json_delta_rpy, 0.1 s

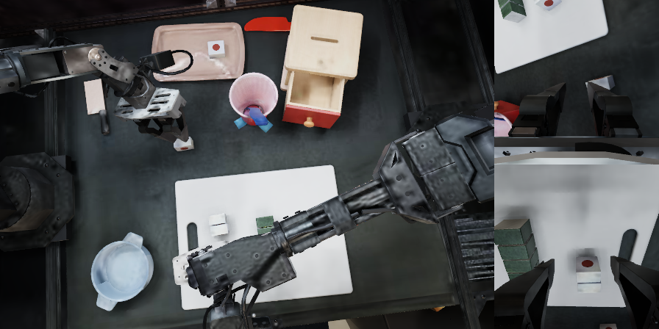R -159 50 84, 0 -2 -100, -5 100 -2, 60. L 83 120 95, -38 -38 -84, 23 84 -49, 28. Camera -111 -7 714, 19 -1 -98, -12 -99 -1

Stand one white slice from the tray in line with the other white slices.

{"right": {"grip": 1.00}, "left": {"position": {"x": 0.3, "y": 2.0, "z": -0.6}, "rotation": {"roll": 2.6, "pitch": -1.6, "yaw": 2.3}, "grip": 0.63}}
